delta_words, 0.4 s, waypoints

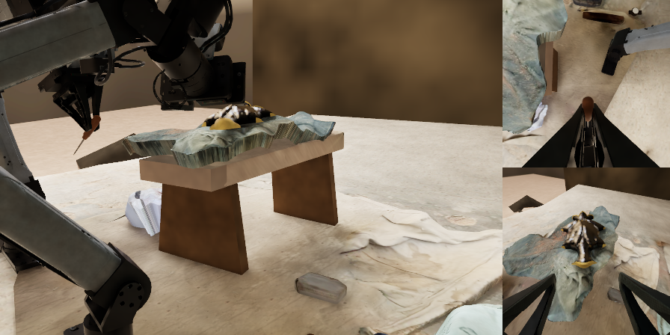R -60 67 718, 24 46 85, 97 -10 -21, 87. L -282 107 746, 39 87 -29, -50 -6 -87, 13. Camera 415, 0 24 97, 100 0 0

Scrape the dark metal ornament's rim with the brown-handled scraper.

R left 6 up 2 away 1 ccw 2 open 1 L left 11 down 74 near 11 tipaway 9 ccw 1 tipleft 13 close 13
